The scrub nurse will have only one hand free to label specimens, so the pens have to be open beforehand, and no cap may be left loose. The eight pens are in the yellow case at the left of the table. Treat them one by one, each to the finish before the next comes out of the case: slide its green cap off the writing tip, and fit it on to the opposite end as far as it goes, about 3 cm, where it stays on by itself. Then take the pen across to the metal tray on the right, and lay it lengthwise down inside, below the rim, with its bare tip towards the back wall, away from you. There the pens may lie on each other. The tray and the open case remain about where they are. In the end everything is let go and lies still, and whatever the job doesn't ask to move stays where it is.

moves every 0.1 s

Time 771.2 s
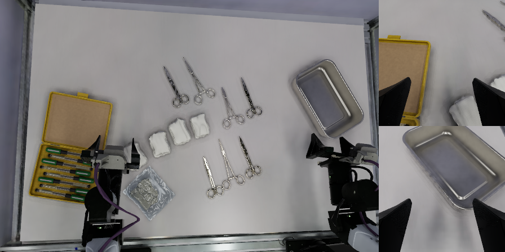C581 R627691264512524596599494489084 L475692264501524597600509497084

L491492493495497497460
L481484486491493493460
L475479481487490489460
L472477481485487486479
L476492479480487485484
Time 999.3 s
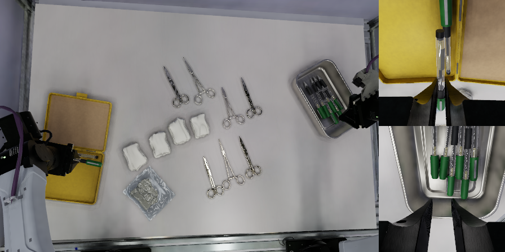C581 R641693279475592531586507550030 L447700248494600501524501597007

R437450481491499515511 L554446522520515489493
R440461478490499515500 L552458521519514490493
R446466479491500514500 L546465520518512491493
R447467482492500513500 L544470521519511492493
R447468485493499513500 L544473523520510492493
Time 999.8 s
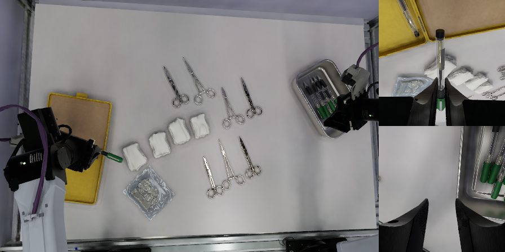C581 R622683274461590518583526550036 L463690255505599517538483591007

R447470487494498513500 L543476523521510492493
R446474487494498513500 L544476525522508492493
R446478486493498514500 L544476527523507491493
R447480486493498513500 L544475528523507491493
R446481487493497514500 L545475529524506491493
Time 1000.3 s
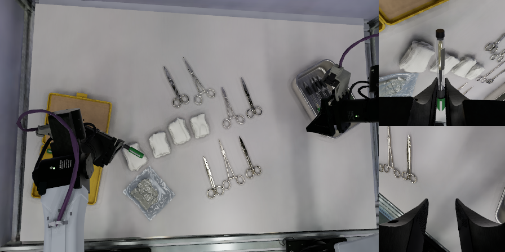C581 R606678269450586509577540550036 L477688260513595529546468583007

R446482488493496514500 L545475530525506490493
R446484489492496514500 L545474529525505490493
R446487489492496513500 L547472530526504489493
R445489488491496513500 L549470531527504489493
R446489487492496513500 L550469530527504489493
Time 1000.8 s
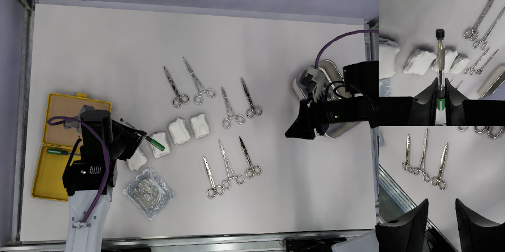C581 R587675264438579497567555550036 L493689267523586545549449571007

R446489488492496513500 L551467530527503488493
R447490489493496513500 L552465530527502487493
R447491491494495513500 L552464529527501486493
R446492492495495514500 L553464526527500485493
R446493493496495514500 L552465523526498485493
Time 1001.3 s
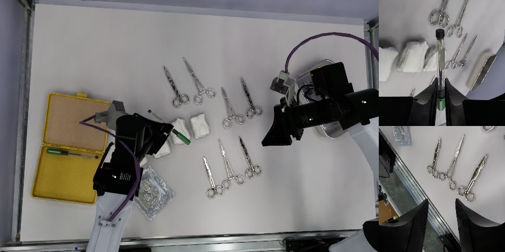C581 R570675258431570484557567547036 L512687272534573560546432557007

R449494494496496513500 L549467521524498486493
R460493496498497511500 L538468520520497488493
R466496497498498509500 L531470516517497489493
R471498498499499507500 L525473511515497489493
R473500498500499506500 L524475506514497490493
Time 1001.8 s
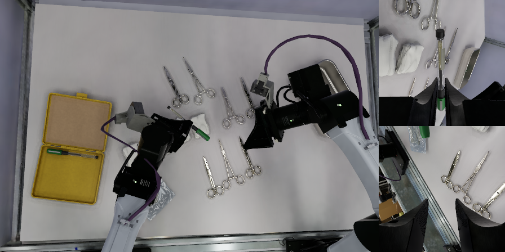C581 R558675256426564480550573546036 L524685274538562569539422548007

R474502496499499505500 L523476504512498491493
R477503495499499505500 L520475505512498492493
R481502496498499505500 L518475506511498492493
R483502496499499504500 L516477505511499492493
R484501496499499504500 L515478504510499493493
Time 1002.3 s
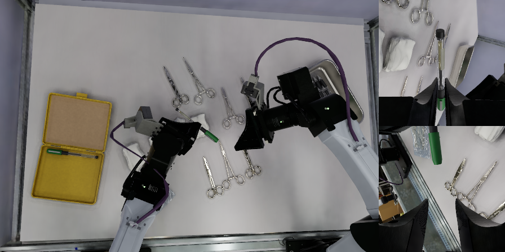C581 R553677255424562479548574546036 L529685273540557572536418545007

R483502495499499504500 L515479504509499493493
R484501495499499504500 L515478504509499493493
R487500496499499503500 L512478505509499493493
R490498497499499503500 L509479505508500494493
R491498497499499503500 L507479506508500495493
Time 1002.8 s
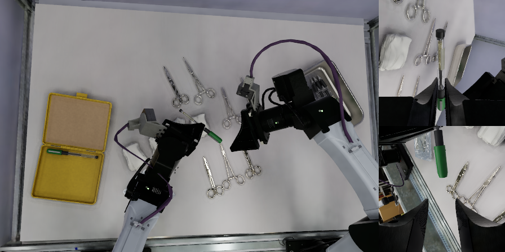C581 R550678255424561479548575546036 L531685273540554574534416543007

R492498497499498503500 L507478506507500495493
R492498497500498503500 L507479505507500495493
R493498497500498503500 L507479505507500495493
R495497498 L506480505507500496493
R498497499 L505483504506500497493
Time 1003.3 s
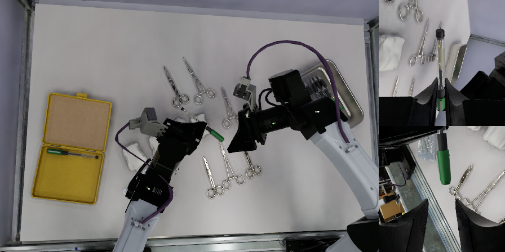C581 R548678254423559477545576546036 L532682274541551575532414540007

L503487503504500498493
L502490502503500498493
L501492501
L500493500
L500495500
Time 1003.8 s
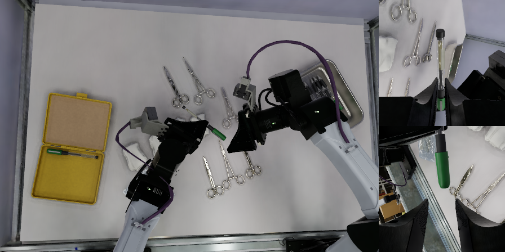C581 R548677254422559477545577546036 L533680274542548577530413538007

L500496500
hold
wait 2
L508500494499503500493
L517500488499506500493
R501499500500501499494 L525500482499508500493
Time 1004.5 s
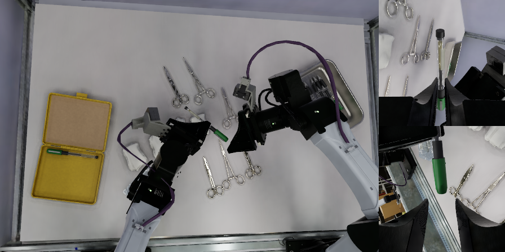C581 R548677254422559477545577546035 L536679273544547576531412537007

R501499500500500499494 L528501479499509500493
R501499500500500499488 L519500486499506501493
R501499501500500500492 L509501493499503501493
R500499501500500500494 L502501498
hold
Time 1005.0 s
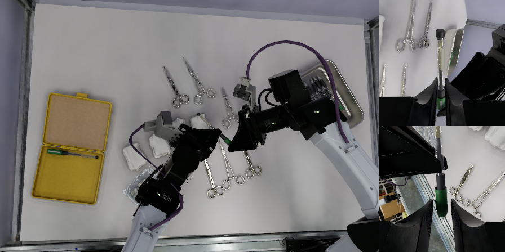C581 R548678254422559477545577546023 L542679268549548573533412535007

hold
hold
R500499501501500500477
R500499502501500500477
R500499502501500500486
R500499501501500500486
